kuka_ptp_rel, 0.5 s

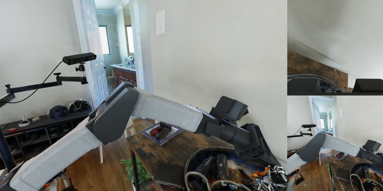R joints -13 151 124 -4 15 -53, 642 -233 67, 75 -45 -49, 13 -63 77, 16. Camera 194 -357 410, 41 86 -31, 89 -45 -8

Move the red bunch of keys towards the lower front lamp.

PTP_REL {A1 0.19, A2 -4.66, A3 9.78, A4 -16.49, A5 -2.78, A6 -3.19}
GRIP(0.0)
